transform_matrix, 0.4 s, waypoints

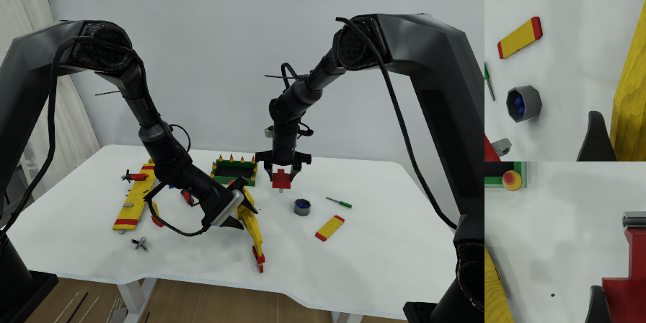R 420 -104 101, 22 -2 -98, -1 -100 2, 49. L 273 -19 75, 8 -72 -69, -39 61 -68, 46. Camera -175 -57 511, 85 9 -52, 11 -99 0
right matrix: 0.976 -0.009 0.218 0.420 -0.004 -1.000 -0.024 -0.104 0.219 0.022 -0.976 0.101; gripper: 0.049
left matrix: -0.916 -0.393 0.085 0.273 -0.329 0.614 -0.717 -0.019 0.230 -0.685 -0.691 0.075; gripper: 0.046

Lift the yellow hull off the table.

right matrix: 0.976 -0.009 0.217 0.420 -0.004 -1.000 -0.024 -0.104 0.217 0.023 -0.976 0.101; gripper: 0.005
left matrix: -0.916 -0.392 0.088 0.274 -0.332 0.615 -0.715 -0.026 0.226 -0.684 -0.693 0.066
